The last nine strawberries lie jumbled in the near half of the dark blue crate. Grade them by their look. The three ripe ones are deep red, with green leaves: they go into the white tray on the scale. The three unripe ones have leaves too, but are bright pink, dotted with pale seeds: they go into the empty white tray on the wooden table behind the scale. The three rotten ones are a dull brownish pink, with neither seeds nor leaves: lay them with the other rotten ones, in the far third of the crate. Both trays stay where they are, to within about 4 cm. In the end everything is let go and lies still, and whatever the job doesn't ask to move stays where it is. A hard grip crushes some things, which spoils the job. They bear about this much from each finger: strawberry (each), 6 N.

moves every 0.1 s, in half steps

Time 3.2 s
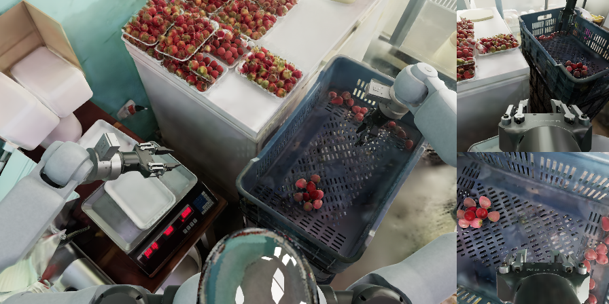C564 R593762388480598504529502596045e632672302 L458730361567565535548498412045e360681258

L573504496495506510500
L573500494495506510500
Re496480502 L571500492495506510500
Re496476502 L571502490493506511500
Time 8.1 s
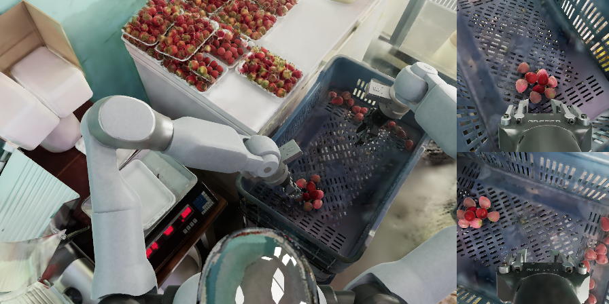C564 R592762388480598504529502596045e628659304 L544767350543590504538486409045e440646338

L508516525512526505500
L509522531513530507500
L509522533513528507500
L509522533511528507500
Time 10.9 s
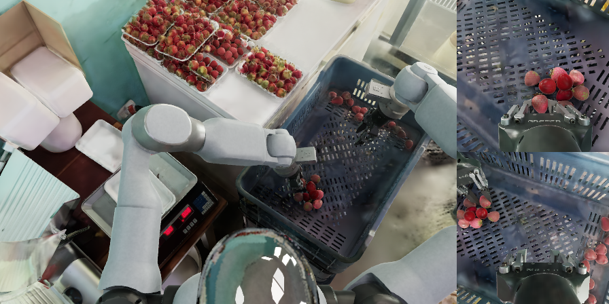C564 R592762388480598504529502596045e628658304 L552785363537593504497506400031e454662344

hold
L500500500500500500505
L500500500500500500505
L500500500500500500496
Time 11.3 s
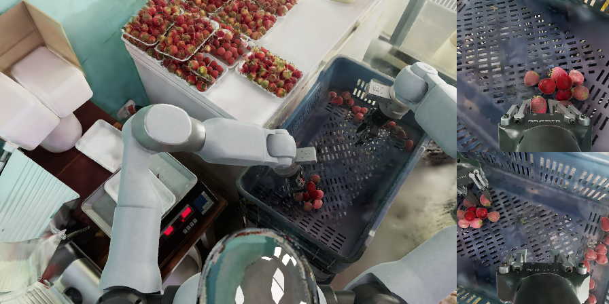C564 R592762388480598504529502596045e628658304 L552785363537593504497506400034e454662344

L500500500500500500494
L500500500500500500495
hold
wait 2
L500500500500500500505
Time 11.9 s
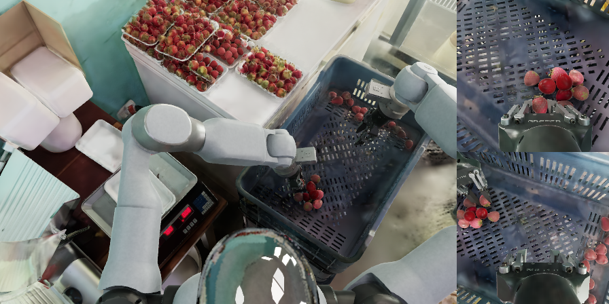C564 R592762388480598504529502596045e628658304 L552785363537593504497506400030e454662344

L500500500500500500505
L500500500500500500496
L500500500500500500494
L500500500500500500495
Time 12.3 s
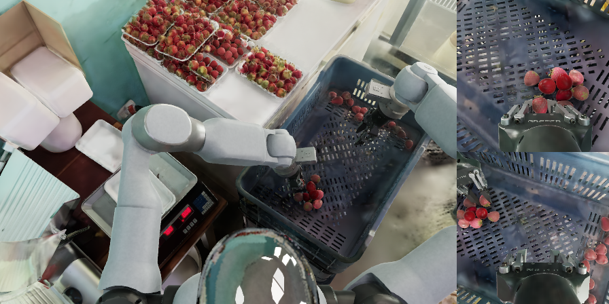C564 R592762388480598504529502596045e628658304 L552785363537593504497506400029e453662344

hold
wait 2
L500482500
L500464500
L496440502
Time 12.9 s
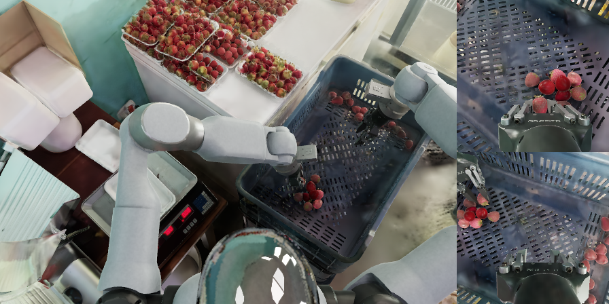C564 R592762388480598504529502596045e628658304 L552781363536593504498505400028e452658343

L490430499
L488420499
L486416497
L492448497
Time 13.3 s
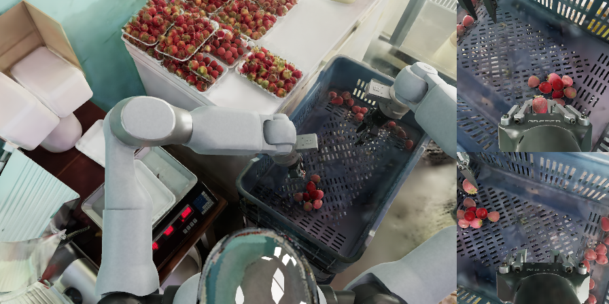C564 R592762388480598504529502596045e628658304 L550767363536593504498505400028e448650340

L498484498
L498504496
hold
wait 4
R480506482500494498500 L485476507498494496500
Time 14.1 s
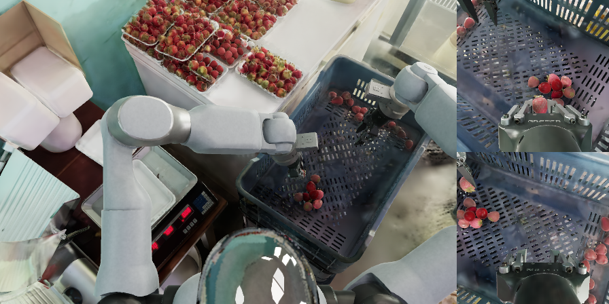C564 R592762388480598505529501596045e628658304 L549764362537593504498505400028e445647339

R457510462501488494500 L469452511497486490500
R445512447501484494500 L462436517497482486500
R445512447501484494500 L463438507497484486500e443448469
R448512447499484494500 L465438507497484488500e453442464
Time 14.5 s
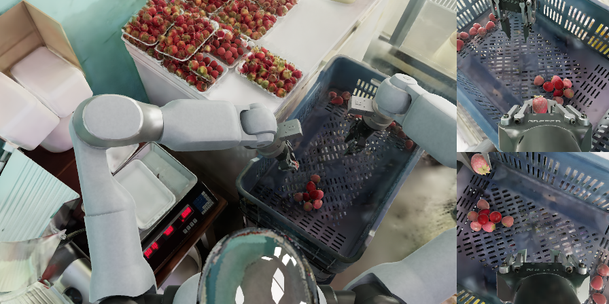C564 R582764379484599503519500598045e629657303 L542753365545589506511502401028e433642335

R446512447499484492500 L459440512499484490500
R446512449501484492500e487474507 L457446514497482486500
R443512447499484492500e483470511 L455450512497482486500e439464458
R448512447499484492500 L451454512497482486500e448458453
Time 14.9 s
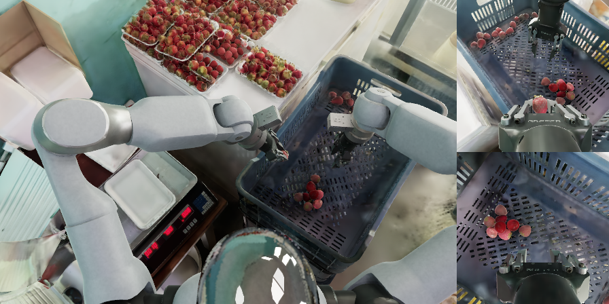C564 R572766370489599502509499600045e627653304 L533742369552584511524498403028e421635328

R446512449499484494500 L447456513497482488500
R446512447499484492500 L438470515497486492500
R444512449501484492500e468468523 L438476517500490496500
R442512449501482494500e461462527 L436486518502498504500e483468464
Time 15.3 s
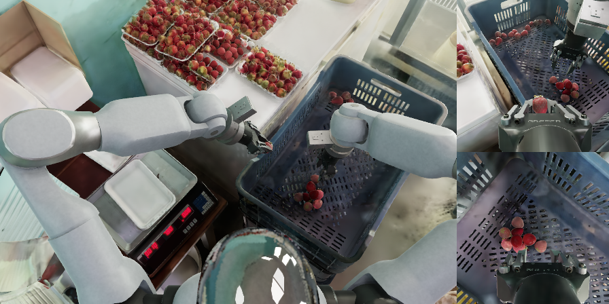C564 R561769360494600501498499600045e622649308 L520736372555582515532496405028e410632321

R450512447499484492500 L436494518503504512500e505458468
R458510454499486492500 L433500526505506514500
R461508462499488494500e460470525 L433508526505504512500
R470506473500492496500e458462520 L433514526503504510500
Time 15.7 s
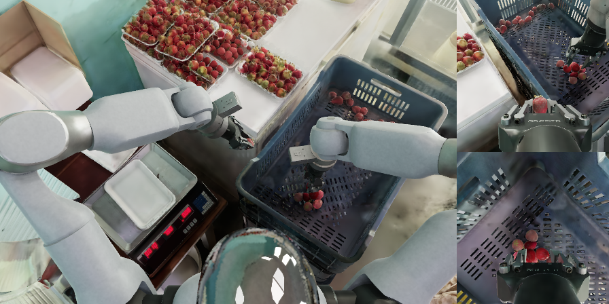C564 R552770352498600501490499599045e615644313 L507738376548587514528501404028e410627317

R482504480500492496500 L436516524503504510500e509478485
R491502487 L435518526503504510500e515476487
R497502494e474470504 L436518524505504512500
Re468462503 L435520526503504510500
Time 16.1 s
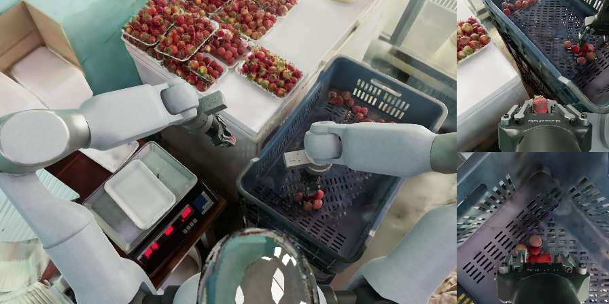C564 R550771350499600500487499599045e610639314 L494742380541590514524505403028e411624315

R506498501 L438518525503504510500
R504500500 L435520526503504510500
Re472470501 L438520523503504510500
Re458458502 L436520524503504510500
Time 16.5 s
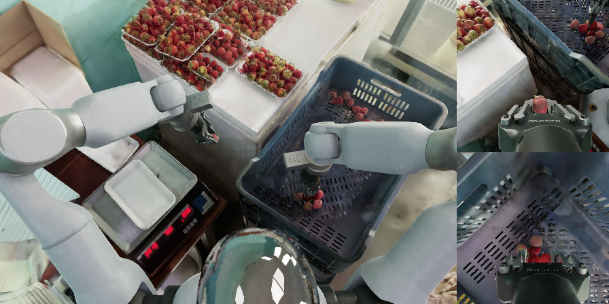C564 R550771350498600500487500599045e607636315 L483746384535593515520508402028e410625315

R506498505 L436522522503504510500
L436522522503504510500
Re460466500 L436522522503504510500
Re450458502 L438520525503504510500
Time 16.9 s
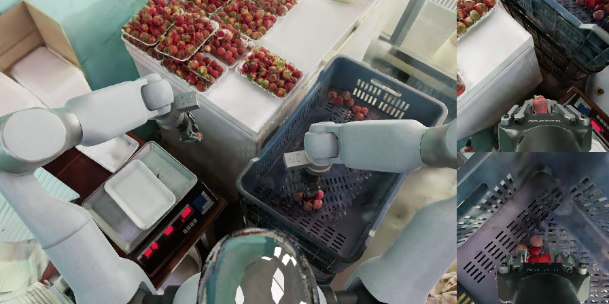C564 R550771350499600500487500599045e602631315 L468751389527595516515512402028e410626315

R506498505 L436522522503504510500
L436522522503504510500
Re462472499 L436522522501504510500
Re454466500 L436522522503504510500
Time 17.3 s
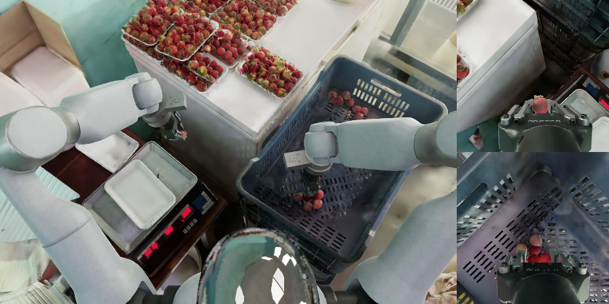C564 R550771350499600500487500599045e597627315 L455756393520597516510515402028e409627317

R504498502 L436522524503504510500e486516505
L436522522503504510500e483520507
L438520525503504510500
Re466478499 L438520523503504510500
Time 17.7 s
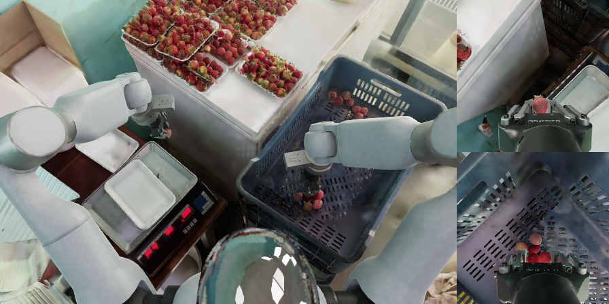C564 R550771350499600500487500599045e594625315 L442760397513598518505517402028e407630318

Re464478499 L436522522503504510500
R504500502 L436522522503504510500
L436522522503504510500
L436522522503504510500e485522507
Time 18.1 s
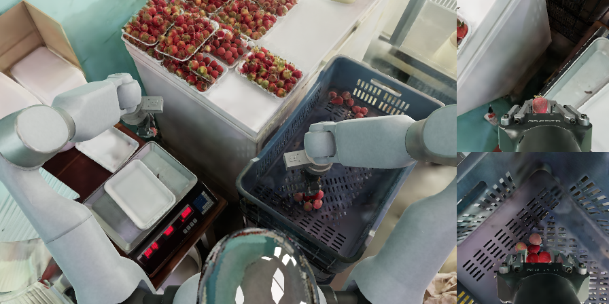C564 R551771350500600500487499599045e591623315 L430765401505598519499519402028e407633320

L434522524503504510500e485524509
Re482490498 L438522525503504510500
Re484490499 L438520525503504510500
L436522522503504510500
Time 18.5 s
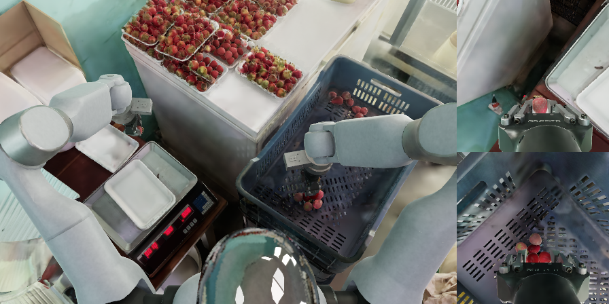C564 R551771350500600500487500599045e589622315 L417770405499598521494521402028e406637322

L434522524505506510500
L434522524505506510500
L434522522503504510500
L436520522503504512500e487530509
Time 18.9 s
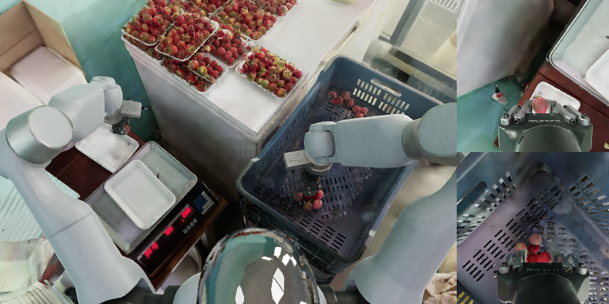C564 R551771350499600500487500599045e589622315 L404774410492597523488522403028e405641324

L434520524503504512500e485532509
L438522525503504508500
L438520525503504510500
L432522522505504512500
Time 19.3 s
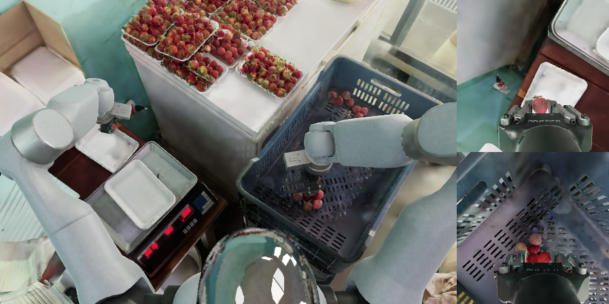C564 R551771350499600500487499599045e589622315 L393778413486596525484523404028e404647326

L436522524505504510500
L438526523503504510500
L436528522503504512500
L442538521503504510500
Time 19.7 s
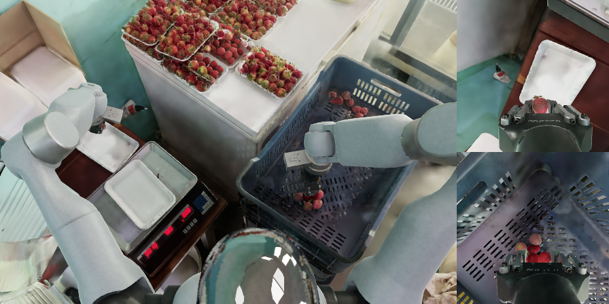C564 R551771350499600500487499599045e589622315 L379785418478593528478523405028e404654330

L448544519503504508500e493552511
L454550516e491558511
L465556515
L473560514
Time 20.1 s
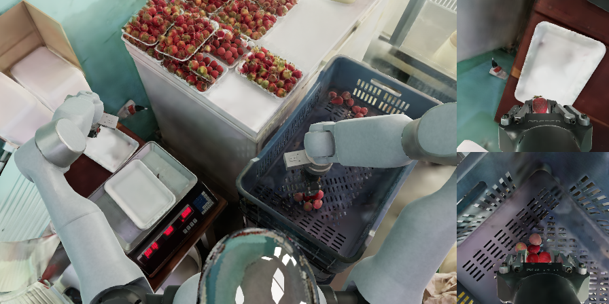C564 R551771350499600500487499599045e589622315 L371796420476593529475523406028e404666332

L477562512
L483558511
L483554513
L489540511
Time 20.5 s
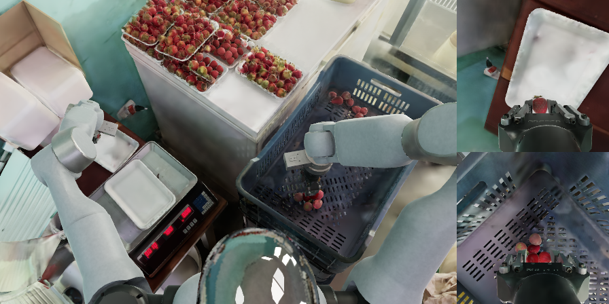C564 R551771350499600500487499599045e589622315 L367809421476593529476523406028e405678335

L497528508
L501512508502500500516
L504504504500500498516
L502498504500500498512
